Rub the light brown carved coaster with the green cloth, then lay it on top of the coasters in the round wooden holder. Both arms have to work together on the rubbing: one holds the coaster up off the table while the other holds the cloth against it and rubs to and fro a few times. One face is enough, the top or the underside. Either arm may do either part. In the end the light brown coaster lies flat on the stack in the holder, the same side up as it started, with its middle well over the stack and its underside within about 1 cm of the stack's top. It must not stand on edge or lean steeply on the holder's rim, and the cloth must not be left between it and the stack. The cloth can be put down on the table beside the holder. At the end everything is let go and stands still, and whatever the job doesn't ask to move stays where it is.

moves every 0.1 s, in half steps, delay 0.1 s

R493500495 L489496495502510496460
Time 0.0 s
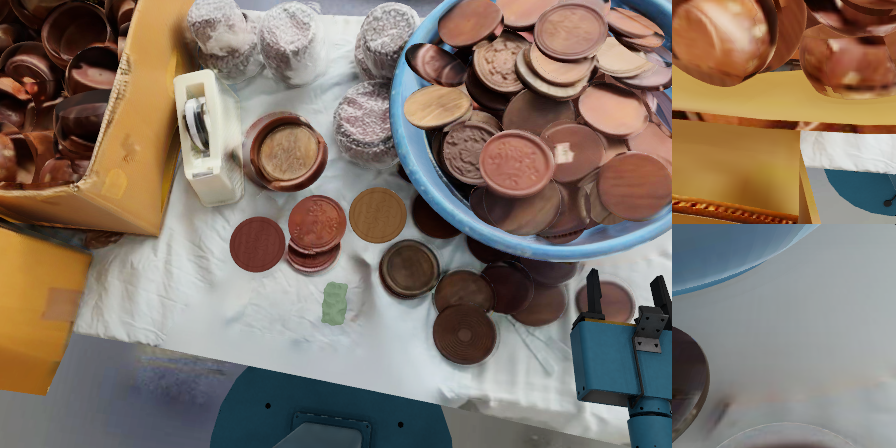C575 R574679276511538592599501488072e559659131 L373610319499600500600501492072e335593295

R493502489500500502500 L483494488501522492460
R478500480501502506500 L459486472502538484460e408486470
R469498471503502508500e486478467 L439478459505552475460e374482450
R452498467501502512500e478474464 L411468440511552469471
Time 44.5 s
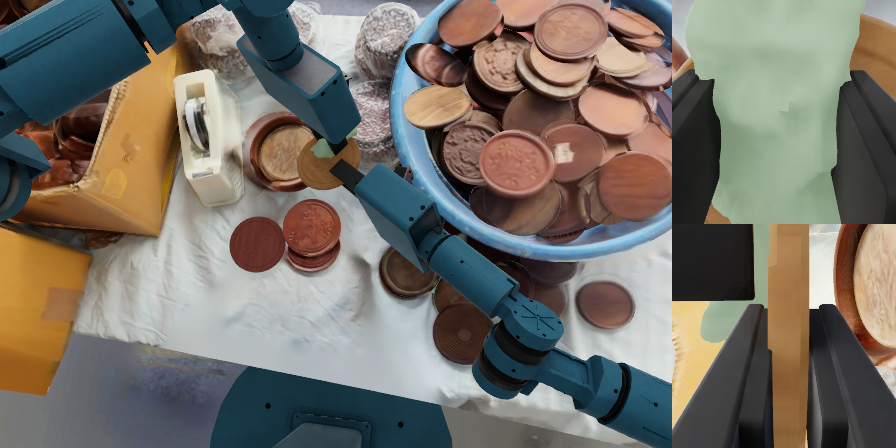C575 R481661311431528567520596480007e596654219 L479660319518596480568473432025e408579286

L477470493502498502490
L468466484502496502490
L454472469502492502490
L449482456502488504490
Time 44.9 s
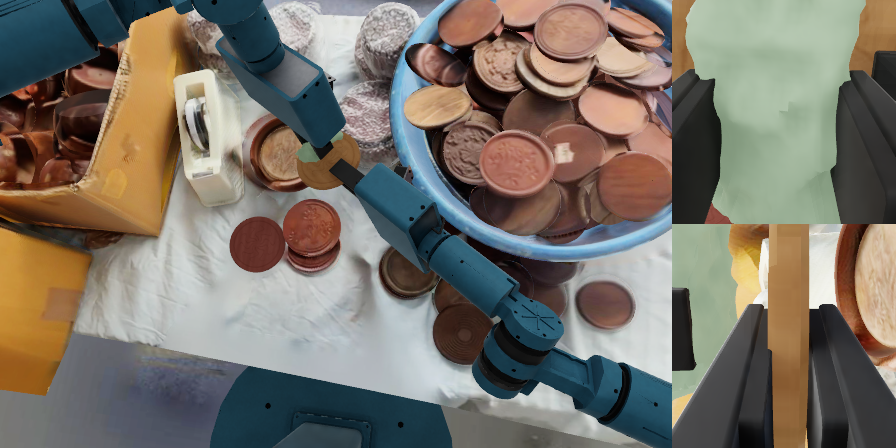C575 R481661311431528567520596480007e596654219 L473655314518597481572474435025e396573292

L450498445503484506490
L457510438503480508490
L462526432503476510490e466452502
L470536429505472511490e487452495
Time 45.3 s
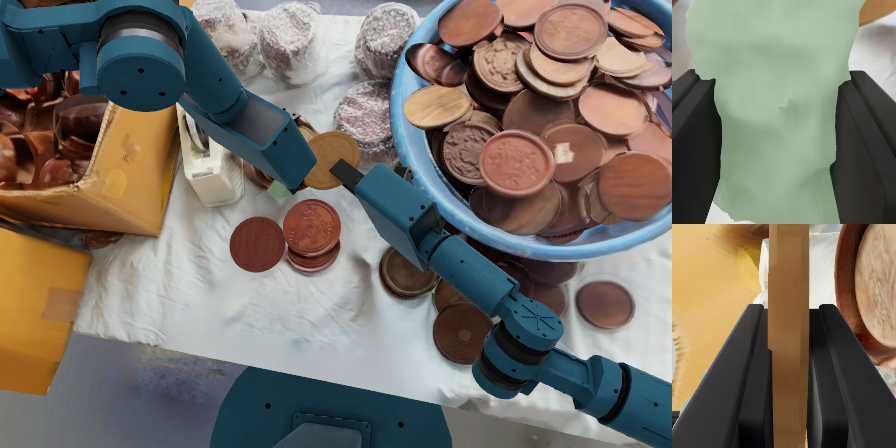C575 R481661311431528567520596480007e596654219 L465657301516598486582479447025e384565295

L474540430506472513490
L480544432505474511490
R496502502498500498494 L487550437505472511490
R493504505 L493554438505472511490
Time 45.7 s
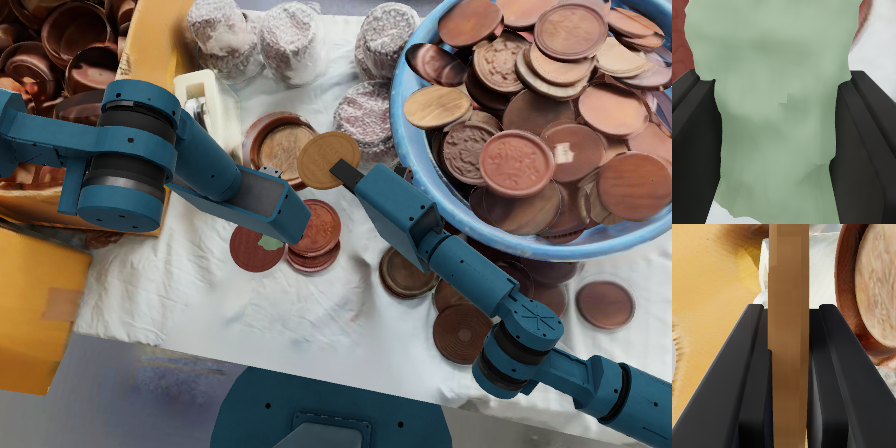C575 R481661312432528567520596480007e595654221 L460666287509599493594489468025e386558293

R485504510495500494494 L498558444505474509490
R479508512493500493494 L500560448503476510490
R476506515493498493494 L503558451503478510490
R474508515491500491494 L505556455503478510490
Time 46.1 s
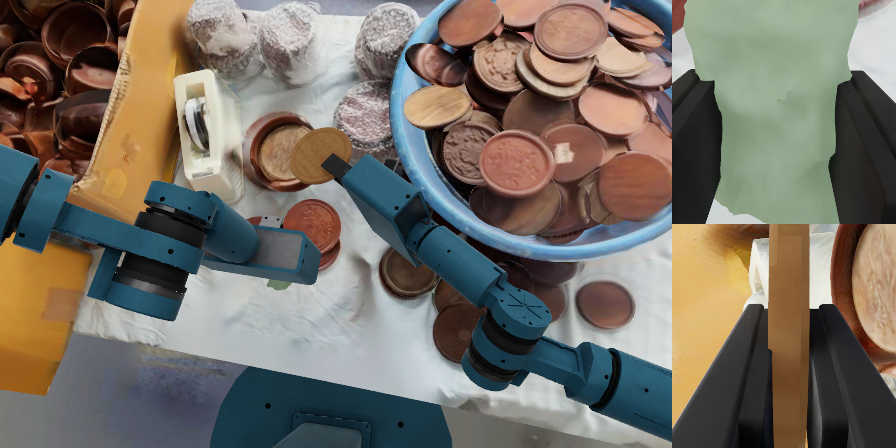C575 R477662314433534566524594476007e593651227 L460678276504600498599496487025e397559290

R474506517493500491494 L502550466503484508490e535542492
R472506515493498493494 L501544474503490506490e518550500
R474508517491500491494 L502536482500494502490
R474508517491500491494 L501530492
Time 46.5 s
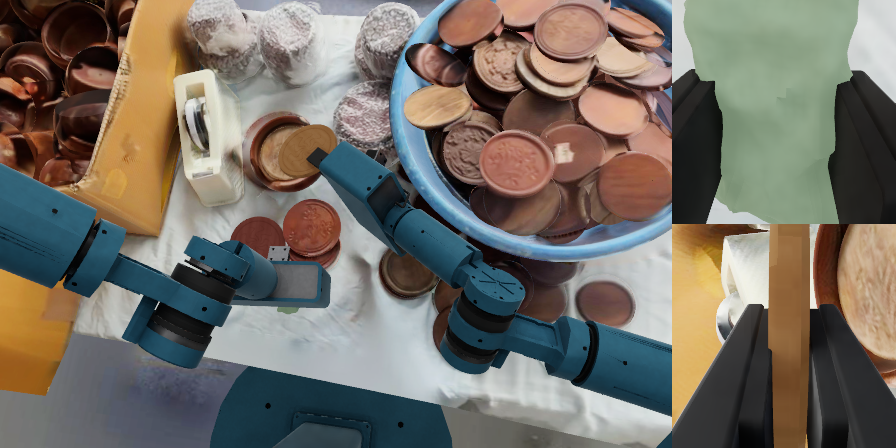C575 R472665317436543563531590469007e588647237 L461687271500600500600500496024e404566289

R474506515493500493494 L500524498
R474506517493500491494e466484534 L500520500e489540509
R476506515493498491494 L500512500e483542510
R475504513493498495494 L502508498
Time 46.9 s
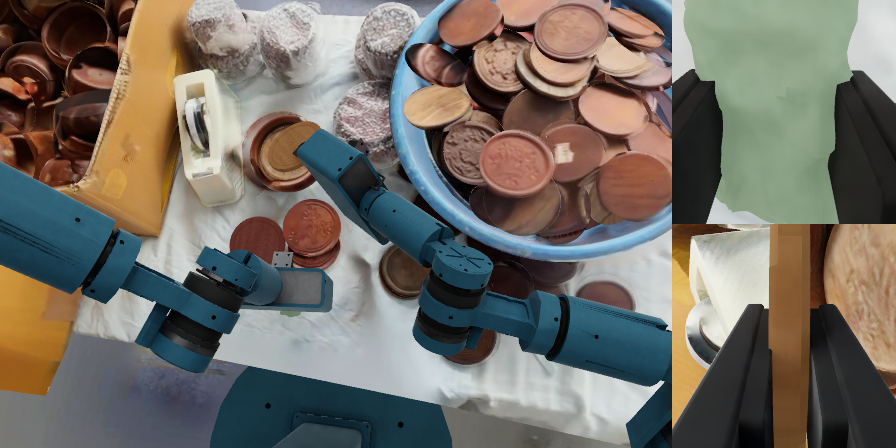C575 R467666320438551560536586464007e582643245 L461692269499600499600501496024e404571289

R485504510496500496494
R491502507498500496494
R494502503 Le491518505
Le491518505
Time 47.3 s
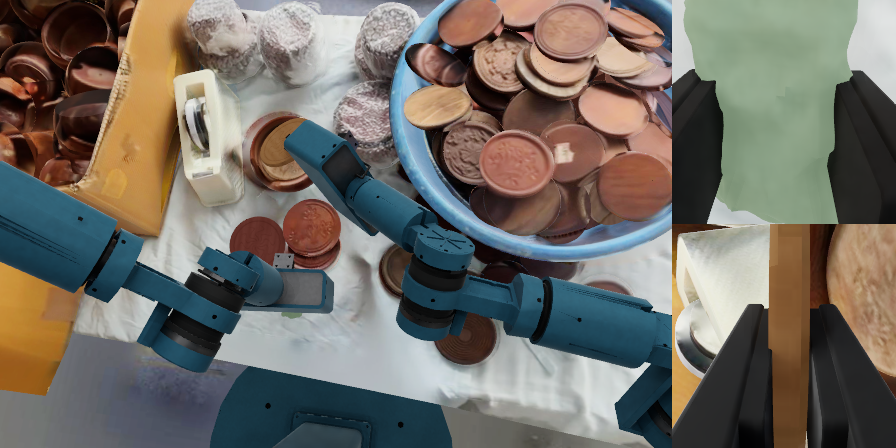C575 R464667322440554559538584462007e579640248 L461692270499600500600501496024e403574290

hold
hold
hold
hold
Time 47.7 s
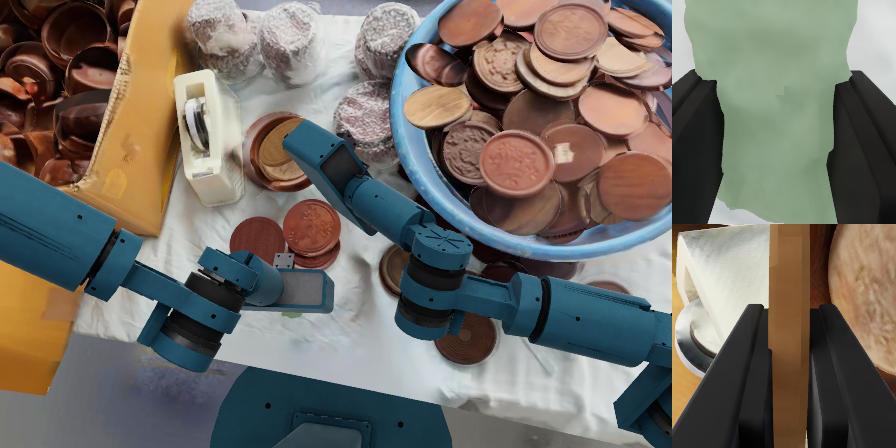C575 R464667322440554558538584462007e579640248 L461692270500600499600500496024e402575290

R498504502 L498500500500498500539
R496510504 L500500500500498500539
R493518507 L500500500500500500527
R491522507 L500500500500500500511e491522505
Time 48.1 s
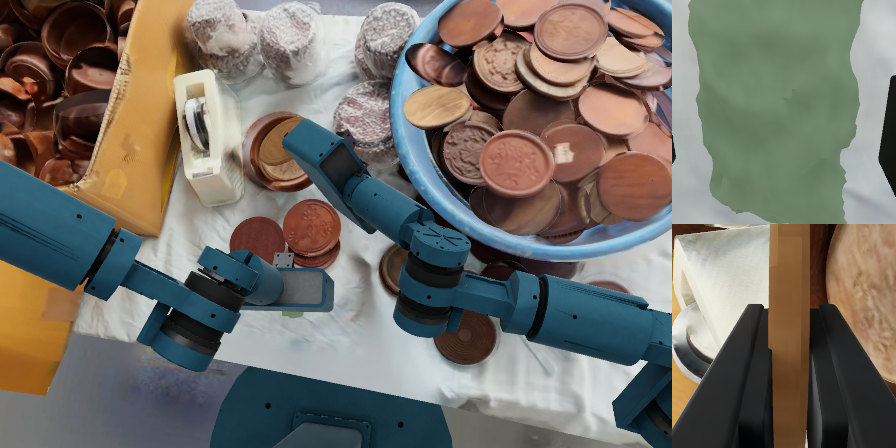C575 R464669323440554558538584462007e578640248 L461692270500600500600500497062e401576290

R493524507 Le487526506
R495524507
R494522505 L498494500
R493518505 L498486502
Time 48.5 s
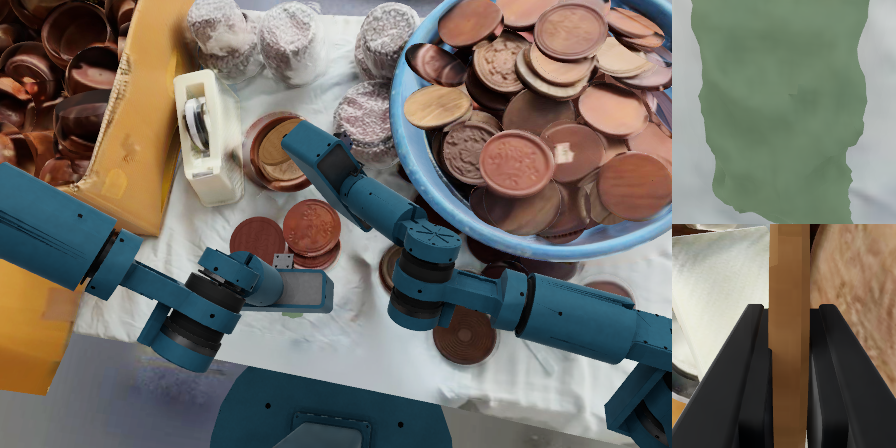C575 R462674325440554558538584462007e576642248 L461692270499600499600501497062e400578291

R493514505 L500474500e487506506
R493508505 L500464502e483504506
R494504505 L502454500
R496504502e493508495 L502448502
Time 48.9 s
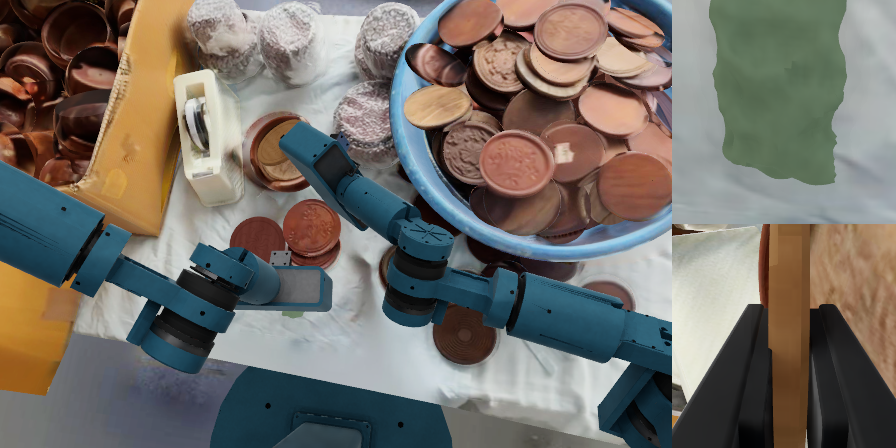C575 R461676326440554558538584461007e574643247 L461685269500600499600500497062e398576291

R500502500500500500516e495508494 L500452504
R500500500500500500516 L500456502
R500500500500500500509 L500470502
L500480504e491512505
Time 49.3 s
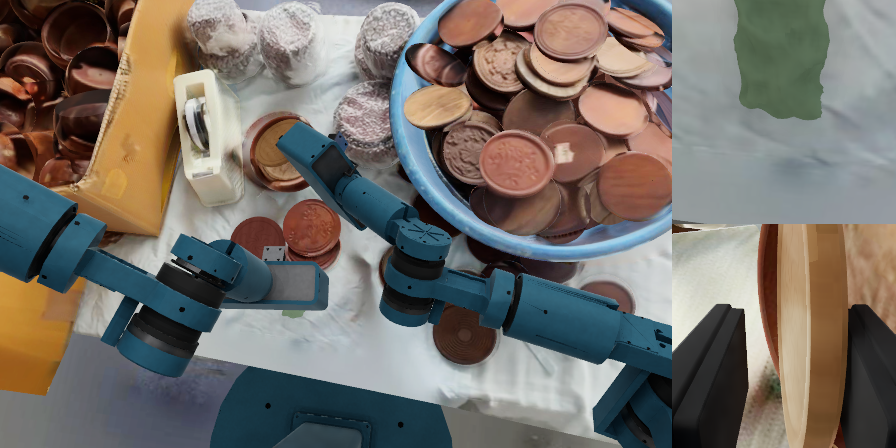C575 R461676326440554559539584462022e574643247 L462677270500600499600500498062e397571292

R502500498 L500490502e491520505
R506500495
R509502491
R515502488
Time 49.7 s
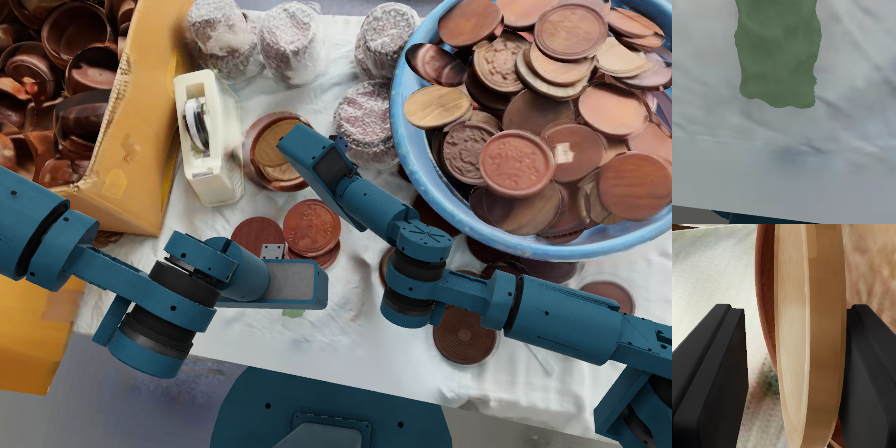C575 R461677324440555558539584462022e575644246 L462675270500600499600500497062e396571292

R516502484
R518504484
R518502484 Le494518503
R518500484 Le494520503
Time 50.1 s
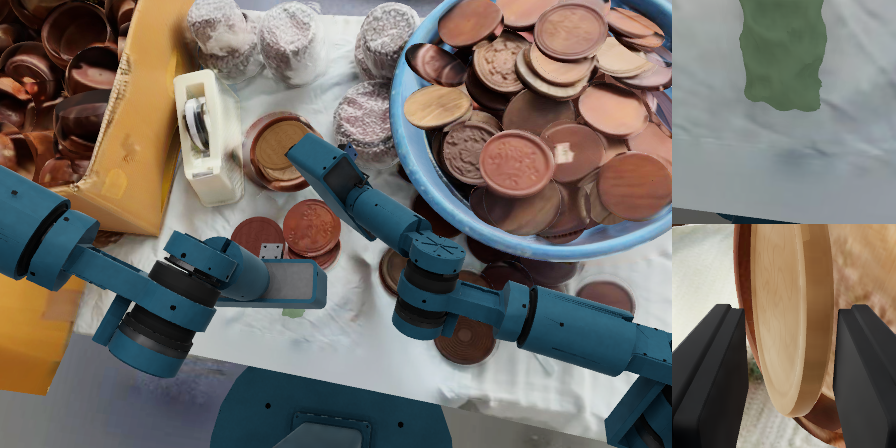C575 R465677321440555558539584462022e578645244 L461675270499600500600501497062e395572292

R522490481
R524482479500502500500
R528470477500510500536
R529462473500518500536
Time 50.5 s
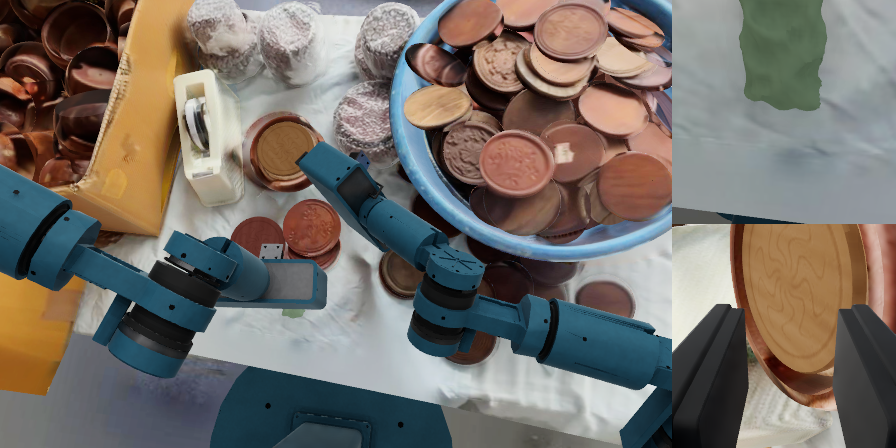C575 R470673317442555560538584461033e581647240 L461675270500600500600500497062e395574293

R527458471500524502524e476536464
R525458473500528502508
R514470478500522502500 Le496516502
R506480485500514500500 Le496518502
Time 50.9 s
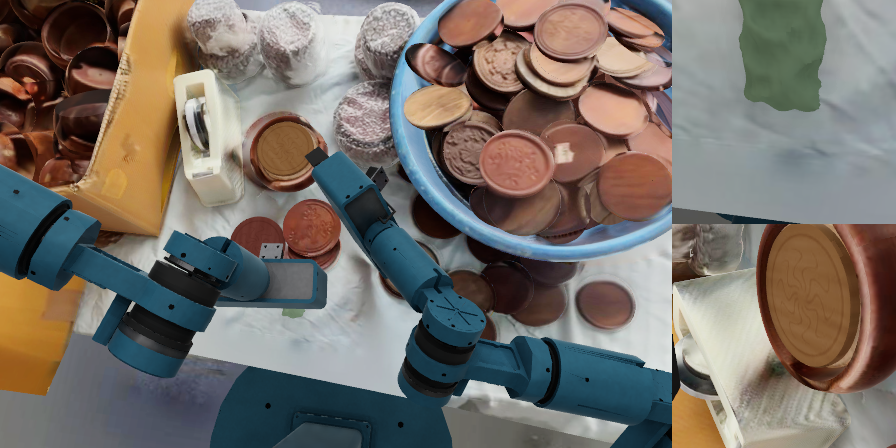C575 R476665312454554570530584455058e578652235 L461675270500600500600500497062e395574293

R503492492500506500500
R498498498
R502502500
R502500500
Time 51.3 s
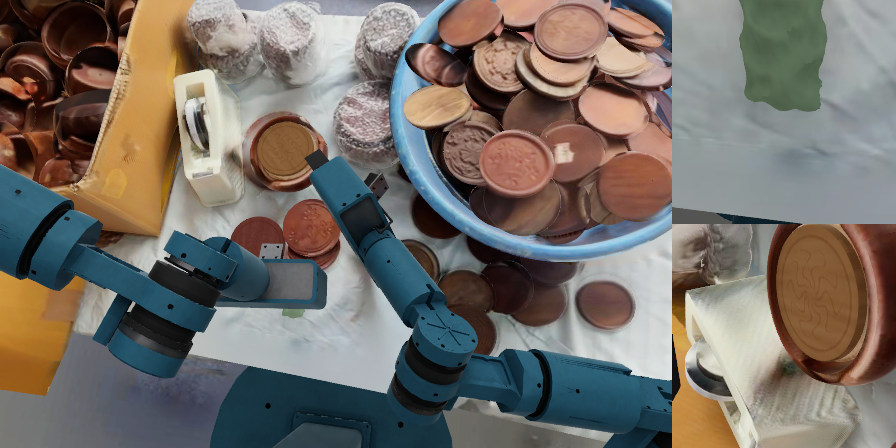C575 R476664311456554571529584454058e575653234 L461675270500600500600500497062e394576293

hold
hold
hold
hold
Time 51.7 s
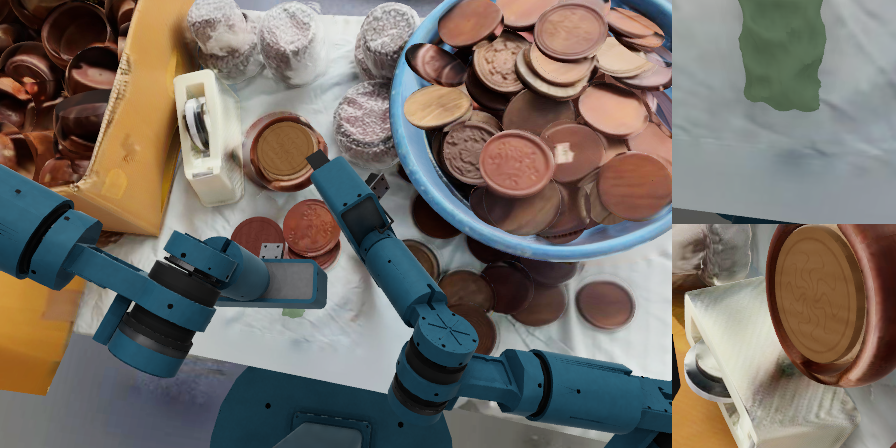C575 R476664311456554571529584454058e575653234 L461675270500600500600500497062e394576293

hold
hold
hold
hold
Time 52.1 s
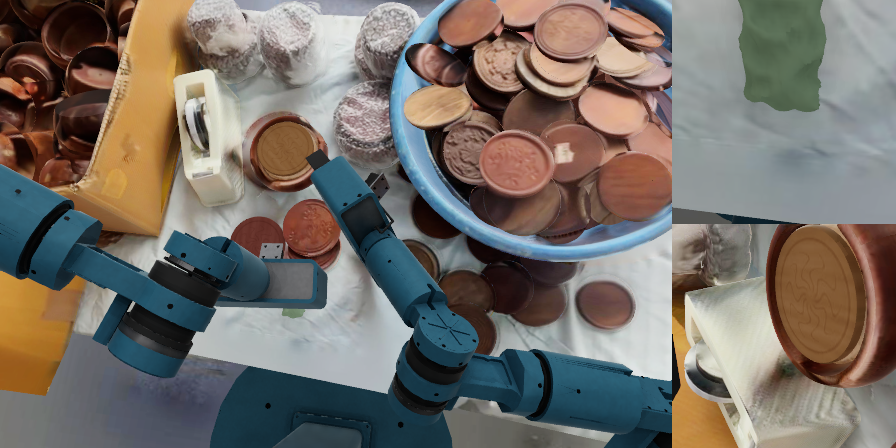C575 R476664311456554571529584454058e575653234 L461675270500600500600500497062e394576293

hold
hold
hold
hold
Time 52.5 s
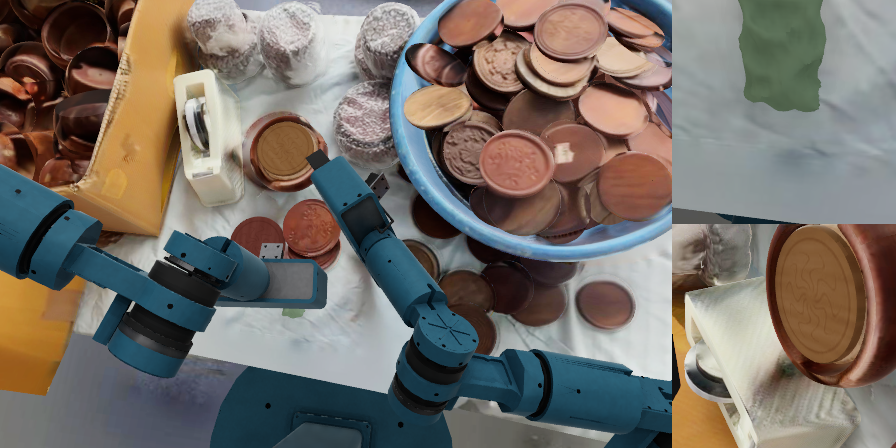C575 R476664311456554571529584454058e575653234 L461675270500600500600500497062e394576293

done
